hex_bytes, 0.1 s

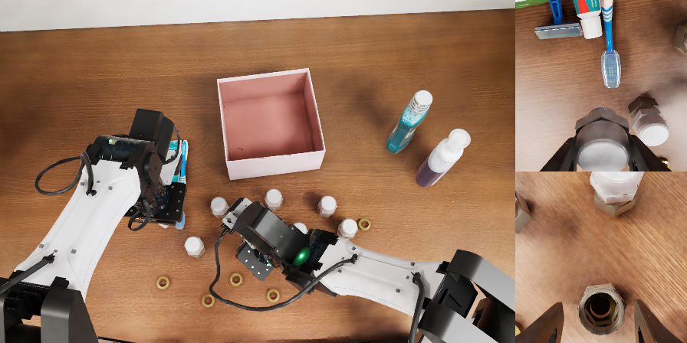R -29 856 204, -38 87 32, 64 0 77, 44. L -185 793 237, 0 100 -1, 100 0 -10, 31. Camera 894, -2 93 37, 100 2 0

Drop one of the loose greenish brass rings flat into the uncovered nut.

7FB80975D8098037EC890800800800800800800CE3
